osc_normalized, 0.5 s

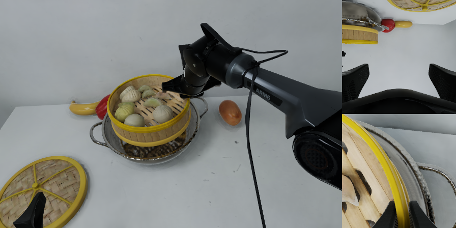R 514 -5 134, 51 15 -84, 18 -98 -7, 8. L 183 299 193, 98 4 -20, -4 100 -3, 100. Camera 9 7 551, 72 5 -70, 1 -100 -7

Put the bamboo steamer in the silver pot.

[-0.012, 0.007, -0.192, 0.015, -0.001, -0.001, 1.00, 0.000, 0.000, 0.000, 0.000, 0.000, 0.000, -1.00]
